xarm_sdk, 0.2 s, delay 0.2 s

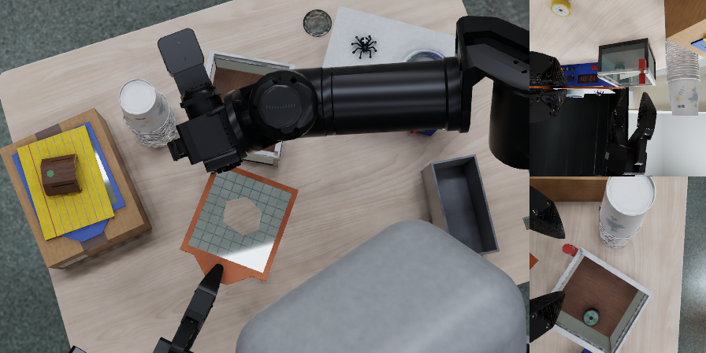R 405 51 144, 20 2 -98, 7 -100 0, 67. L 212 103 158, 72 -67 -19, 13 -13 98, 3. Camera 157 50 1233, 15 -5 -99, -31 -95 0
right.set_servo_cartesian([404.8, 51.3, 144.2, -179.9, -11.8, 4.1])
right.set_gripper_position(620)
left.set_servo_cartesian([212.1, 103.0, 158.2, 100.9, -0.4, 46.7])
left.set_gripper_position(27)

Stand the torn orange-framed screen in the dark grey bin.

right.set_servo_cartesian([405.5, 1.4, 148.2, -179.2, -15.3, 6.2])
right.set_gripper_position(850)
left.set_servo_cartesian([212.2, 85.9, 202.1, 105.8, 0.3, 39.4])
left.set_gripper_position(0)
